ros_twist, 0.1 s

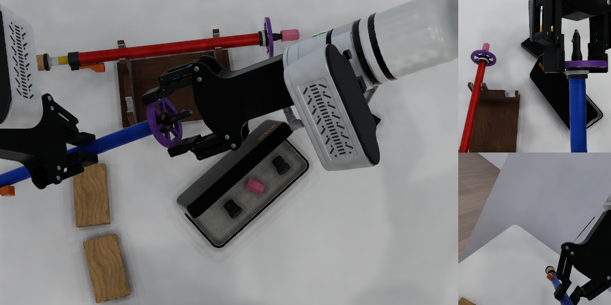R 369 43 251, 0 86 -51, 83 29 48, 51. L 368 138 202, 0 -50 -87, -100 0 0, 15. Camera 152 22 924, 25 -4 -97, -16 -99 0

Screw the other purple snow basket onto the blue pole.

right_twist: {linear: {x: 0.000, y: 0.000, z: 0.000}, angular: {x: -0.03, y: -0.11, z: 0.05}}
right_gripper: {position: 0.062}
left_twist: {linear: {x: -0.005, y: -0.021, z: 0.012}, angular: {x: -0.03, y: 0.00, z: -0.01}}
left_gripper: {position: 0.000}
